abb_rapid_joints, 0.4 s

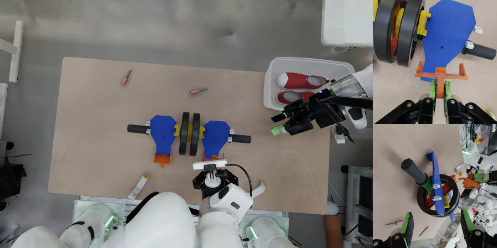R joints 25 15 -34 -97 45 72 117, 495 -266 226, -43 66 -62, -60 30 74, 67. L joints -39 -4 -23 -119 27 129 -87, 344 -90 204, 44 -10 -89, 17 -97 19, 9. Camera 448 11 819, 5 0 -100, 8 -100 0
T_ROB_R: MoveAbsJ [25.4,14.9,-34.5,-97.5,45.2,72.1,117.4], vmax, fine, tool0;
T_ROB_R: g_MoveTo 66.6;
T_ROB_L: MoveAbsJ [-38.9,-3.9,-22.5,-118.8,26.6,129.2,-86.9], vmax, fine, tool0;
T_ROB_L: g_MoveTo 9.5;

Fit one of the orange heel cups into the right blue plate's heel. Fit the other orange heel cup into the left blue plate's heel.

T_ROB_R: MoveAbsJ [22.6,21.3,-35.0,-88.9,40.5,71.7,107.7], vmax, fine, tool0;
T_ROB_R: g_MoveTo 65.9;
T_ROB_L: MoveAbsJ [-39.0,-1.1,-21.8,-117.5,21.7,128.4,-80.6], vmax, fine, tool0;
T_ROB_L: g_MoveTo 0.2;
